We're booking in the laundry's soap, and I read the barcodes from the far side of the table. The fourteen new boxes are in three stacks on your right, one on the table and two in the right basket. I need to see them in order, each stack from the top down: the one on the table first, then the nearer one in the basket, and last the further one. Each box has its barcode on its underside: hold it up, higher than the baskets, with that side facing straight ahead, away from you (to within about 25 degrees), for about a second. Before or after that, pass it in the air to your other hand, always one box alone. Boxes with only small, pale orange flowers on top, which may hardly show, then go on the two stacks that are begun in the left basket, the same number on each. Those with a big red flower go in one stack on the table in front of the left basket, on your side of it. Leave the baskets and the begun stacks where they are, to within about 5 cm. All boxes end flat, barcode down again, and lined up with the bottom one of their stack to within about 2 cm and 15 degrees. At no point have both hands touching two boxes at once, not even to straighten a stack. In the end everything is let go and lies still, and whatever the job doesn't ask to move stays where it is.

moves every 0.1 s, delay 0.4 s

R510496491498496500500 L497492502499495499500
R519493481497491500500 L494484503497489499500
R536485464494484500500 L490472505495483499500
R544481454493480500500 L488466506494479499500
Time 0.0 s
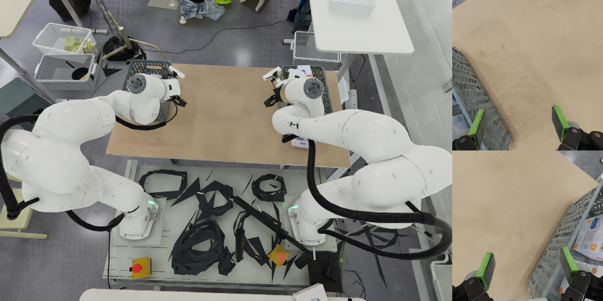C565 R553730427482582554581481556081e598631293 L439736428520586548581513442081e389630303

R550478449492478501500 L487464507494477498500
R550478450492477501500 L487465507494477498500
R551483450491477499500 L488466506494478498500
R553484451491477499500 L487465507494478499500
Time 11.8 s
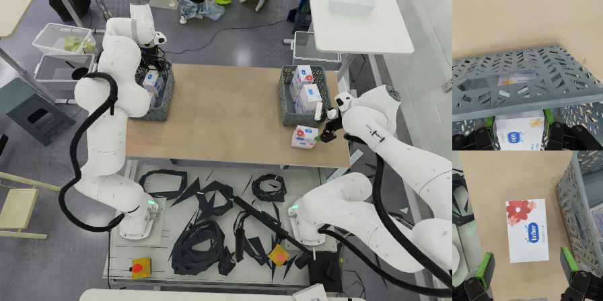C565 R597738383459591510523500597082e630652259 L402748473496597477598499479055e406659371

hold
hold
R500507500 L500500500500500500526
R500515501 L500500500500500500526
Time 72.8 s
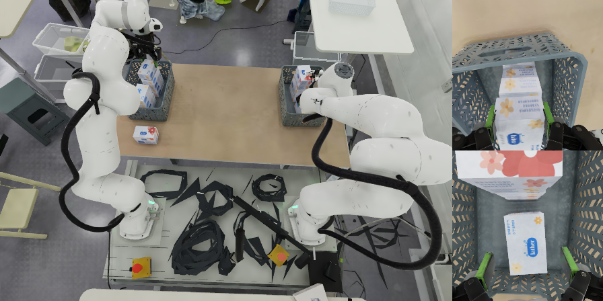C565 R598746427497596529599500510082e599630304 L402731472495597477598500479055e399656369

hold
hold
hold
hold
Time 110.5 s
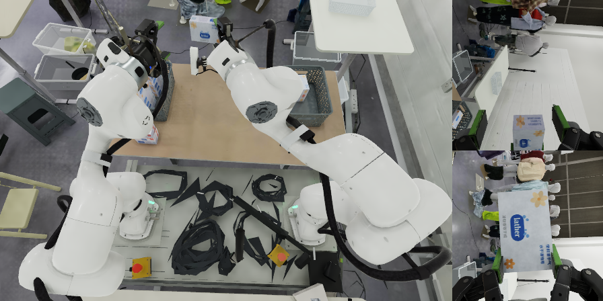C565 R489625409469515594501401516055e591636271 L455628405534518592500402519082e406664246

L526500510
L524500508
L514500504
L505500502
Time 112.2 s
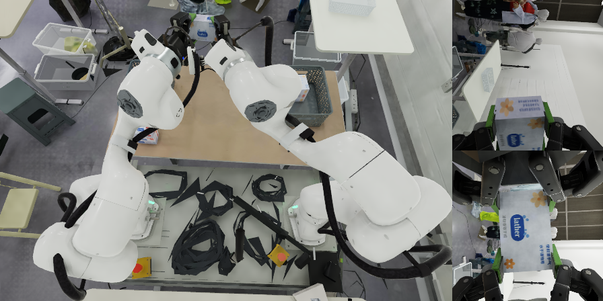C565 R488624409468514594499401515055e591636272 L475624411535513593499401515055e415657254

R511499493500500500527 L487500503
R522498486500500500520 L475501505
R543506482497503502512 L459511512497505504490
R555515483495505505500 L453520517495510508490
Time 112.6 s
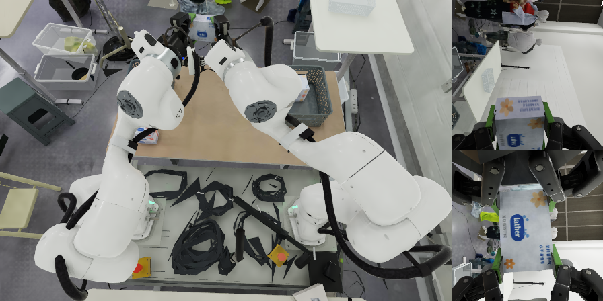C565 R488624409468514594499401515058e591636271 L475624411535513593499401515055e415658254

R556534500491510510500 L456534526490517514490
R548545515488512513500 L466540529488521519490
R542553527486515514500 L473542530487522520490
R541548527487514515500 L471539532487521519490
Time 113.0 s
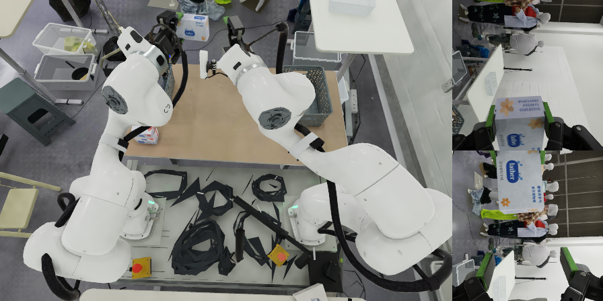C565 R500624404470515594502401517081e597639265 L462627415536517592503402517055e409654256

R542549524487515515500 L473542531487521519490
R542550524487515515500 L473541531487521520490
R542549525487515515500 L473540531487521520490
R540550526486514515500 L474540531487521520490
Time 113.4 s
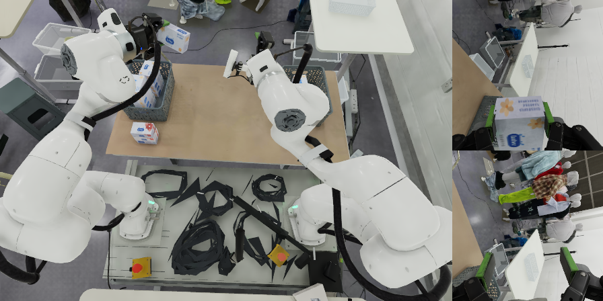C565 R521643410484528595526408531081e600643259 L447645428551543574535411528055e390641270

R541550526486514515500 L472540533487521519490
R540549525487514515500 L472541533487520519490
R541549525487514515500 L472540533487520520490
R541550526487514515500 L471539532487521520490
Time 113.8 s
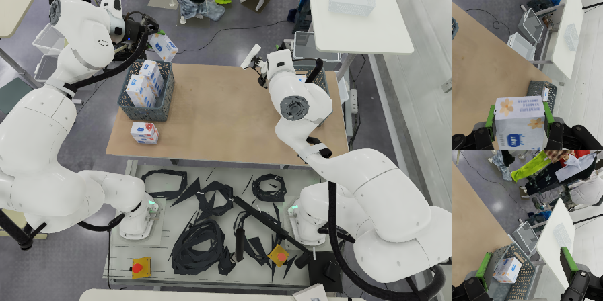C565 R539664419498544590553424538081e597642261 L434664440552571548567432528055e388633292

R540549527486514515500 L471540532486521520490
R540548527487514515500 L470541533486520520490
R540548527487514515500 L472544533487520520490
R541549527487514515500 L473546532488520519490
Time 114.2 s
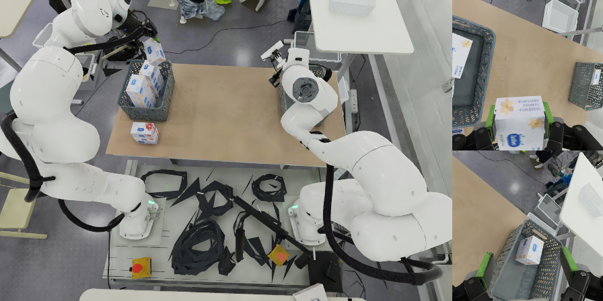C565 R557686429505561579576447537081e595637270 L421682453538590519590459514055e391632321

R539549527487514515500 L479547525490515515490
R538549527487514515500 L486545518493511511490
R533550523489512513500 L495532507497506505490
R529550521490510511500 L499521502499503502490
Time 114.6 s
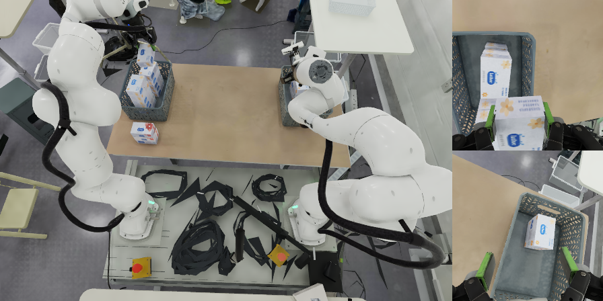C565 R575707439505576565592472526081e596632287 L408701466512599493599488491055e395641351

R516537513494506507500 L502513499
R507526509498502504500 L502514499
R500510502 L503508500
R501504501 L503503499
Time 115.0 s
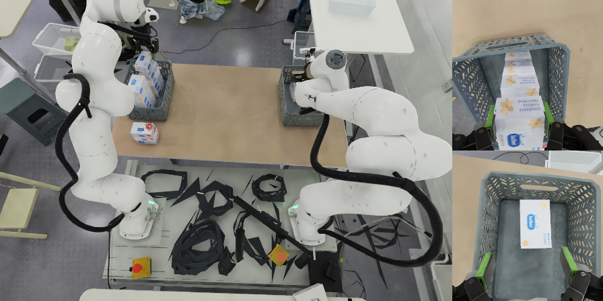C565 R591728448501587549599494509081e597630307 L402718473497599484598500479055e397652365

R501499501 L503498499
L502499499
L502501499
L502501499
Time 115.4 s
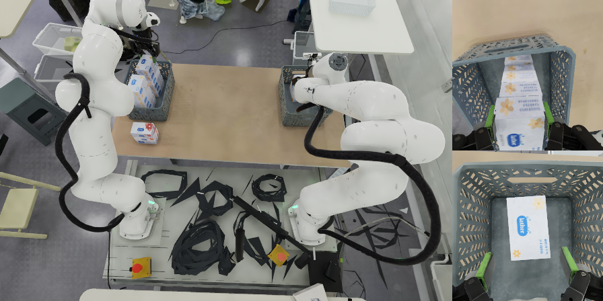C565 R594738450498589546600500505081e597631316 L402723473497599484598500479055e397652365

L502500499
hold
hold
hold
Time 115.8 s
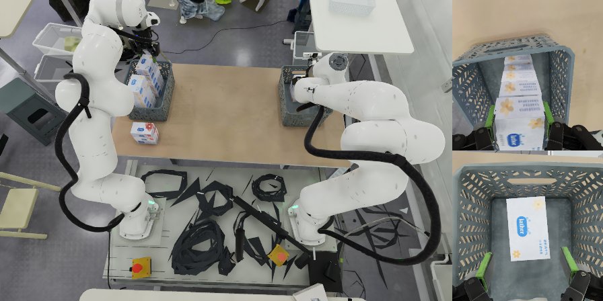C565 R594737450498589546600500505081e597631316 L402722473497599484598500478055e397652365

hold
R501508501 L500500500500500500526
R501515501 L500500500500500500526
R501522502 L500491500500500500526
R501523502 L500481500500500500521
R501519501 L500477500500500500513
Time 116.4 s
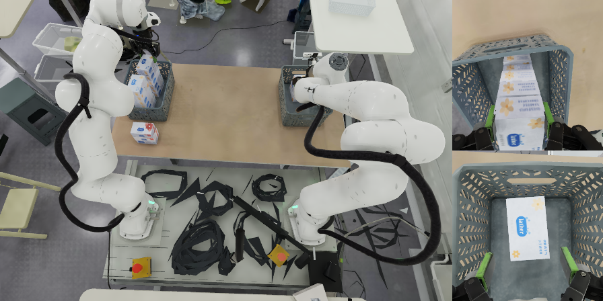C565 R594737450498589546600500505081e597631316 L403722473497599484598500478055e397651365

R501516501 L500482500500500500506
R499508501 L500494501
R499503501
L499502502
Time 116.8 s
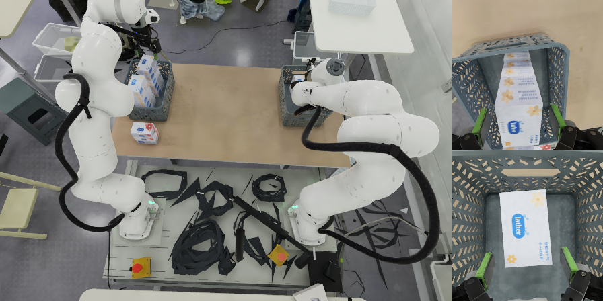C565 R595746450498589546600500505081e596632321 L403717473497599484598500478079e397651365

hold
hold
hold
hold
